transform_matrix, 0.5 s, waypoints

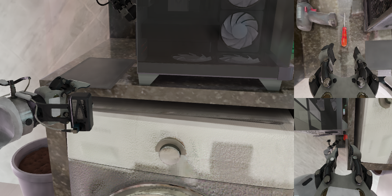R 293 -166 23, 79 61 0, 0 0 -100, 33. L 481 329 127, 61 -27 -74, -41 -91 0, 55. Camera 293 -827 260, 19 91 -36, 98 -21 0
right matrix: 0.608 0.002 0.794 0.293 -0.794 0.002 0.608 -0.166 -0.001 -1.000 0.003 0.023; gripper: 0.033
left matrix: 0.681 -0.406 0.609 0.481 -0.301 -0.914 -0.272 0.329 0.667 0.002 -0.745 0.127; gripper: 0.055

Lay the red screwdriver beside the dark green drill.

done
